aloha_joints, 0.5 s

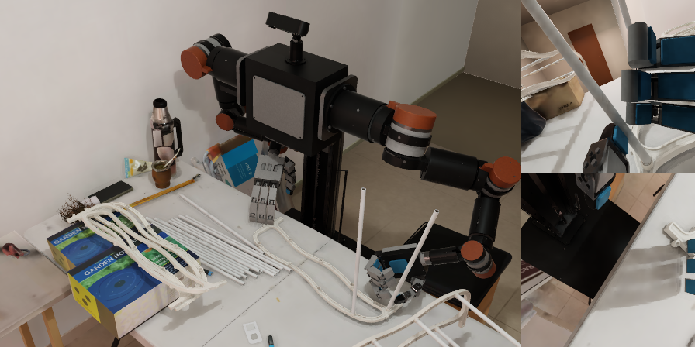R joints 84 -95 -19 77 -76 -78 -89, 43 -24 43, -23 -7 -97, -97 8 23, 141, tips -102 -34 149, -164 -200 127, -134 -218 125, -105 -236 123. L joints -16 -31 -136 95 -143 -76 21, 256 595 89, 93 33 -15, 34 -94 5, 0, tips -98 74 130, -84 90 117, -48 86 87, -23 101 76. Camera 1417 1106 1380, -62 -55 -56, -67 75 0
[-0.280, -0.548, -2.379, 1.650, -2.503, -1.328, 0.362, 0.00, -0.098, 0.074, 0.130, -0.084, 0.090, 0.117, -0.048, 0.086, 0.087, -0.023, 0.101, 0.076, 1.460, -1.661, -0.323, 1.348, -1.323, -1.357, -1.557, 0.99, -0.102, -0.034, 0.149, -0.164, -0.200, 0.127, -0.134, -0.218, 0.125, -0.105, -0.236, 0.123]

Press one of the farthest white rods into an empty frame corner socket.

[-0.290, -0.544, -2.363, 1.643, -2.503, -1.324, 0.368, 0.00, -0.098, 0.074, 0.130, -0.084, 0.091, 0.118, -0.048, 0.086, 0.087, -0.024, 0.101, 0.077, 1.460, -1.661, -0.323, 1.348, -1.323, -1.357, -1.557, 1.00, -0.102, -0.034, 0.149, -0.163, -0.200, 0.128, -0.134, -0.218, 0.125, -0.104, -0.235, 0.124]
